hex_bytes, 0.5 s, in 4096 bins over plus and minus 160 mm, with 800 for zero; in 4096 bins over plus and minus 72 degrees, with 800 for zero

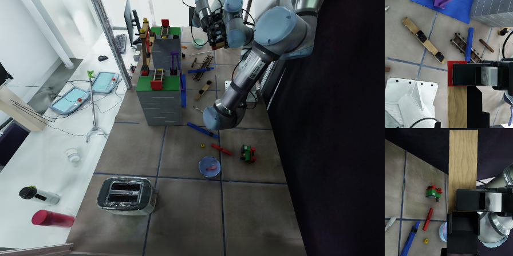R 135 540 977, 25 50 -83, -8 -84 -54, 31. L 203 524 981, 9 84 54, -26 -50 83, 38. Camera 1019, 1 82 57, 100 -1 0

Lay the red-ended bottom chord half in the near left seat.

801800801800800800FFF8038076D18008008008FF
